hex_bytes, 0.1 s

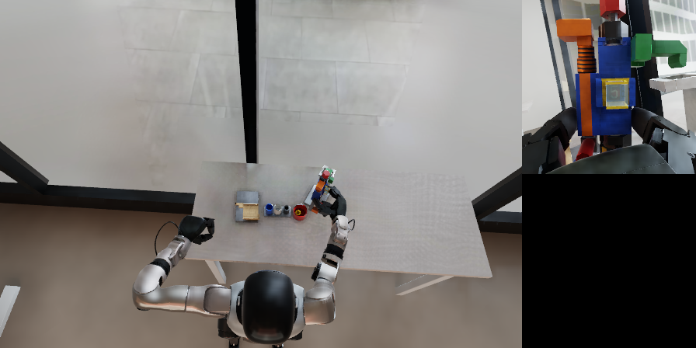R 224 1065 503, -81 -25 53, 50 16 85, 52, tips -14 48 130, -15 109 127, -47 42 59. L -175 1092 357, 46 89 3, 42 -25 87, 0, tips 3 81 120, 4 86 125, 45 42 56. Camera 1254, 1 88 48, 100 -1 0

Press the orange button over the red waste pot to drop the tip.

8008008008008008009EF80080080080080080080080080080B7F77FF7F77FB7F2FFF800800800800800800800800800
